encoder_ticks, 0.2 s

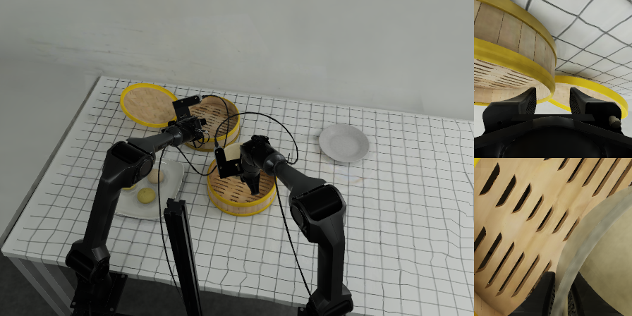R joints 37 106 -81 -6 49 -72, 351 -41 116, 31 14 -94, 85 40 34, 6. L joints -24 129 -98 57 46 -91, 551 214 81, 63 39 -67, -52 85 0, 40. Camera -411 -153 1137, 63 11 -77, 18 -98 0
2471,3253,1131,1978,2607,1230,6,1774,3514,938,2701,2566,1015,40

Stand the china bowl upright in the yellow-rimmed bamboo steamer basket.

2470,3268,1162,1971,2562,1240,0,1774,3514,938,2701,2566,1015,40
